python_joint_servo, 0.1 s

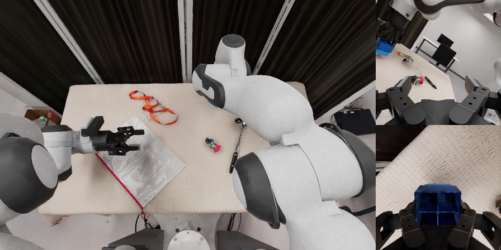R joints 22 42 -12 -92 12 134 -2, 683 -99 74, 2 2 -100, -61 -79 -3, 59. L joints 13 27 15 -132 -71 76 82, 428 199 181, 7 -100 0, -82 -6 57, 85. Camera 196 19 867, 39 1 -92, 2 -100 -1
right.servo_j([0.390, 0.726, -0.210, -1.603, 0.211, 2.330, -0.044])
right.gripper.move(0.059)
left.servo_j([0.227, 0.474, 0.267, -2.304, -1.243, 1.321, 1.431])
left.gripper.move(0.085)

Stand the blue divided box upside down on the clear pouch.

right.servo_j([0.343, 0.595, -0.147, -1.741, 0.328, 2.333, -0.153])
right.gripper.move(0.019)
